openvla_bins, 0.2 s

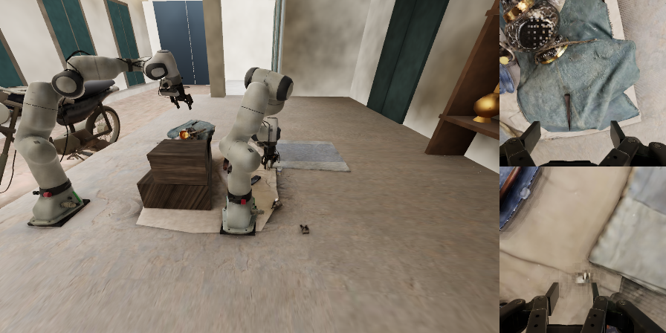R 132 5 1455, -2 88 47, 91 -19 38, 45. L -434 -384 1362, 9 69 72, -95 -15 27, 88. Camera 745, 0 -87 -49

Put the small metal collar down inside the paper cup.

128 128 128 128 128 128 130 128 128 128 128 128 128 255
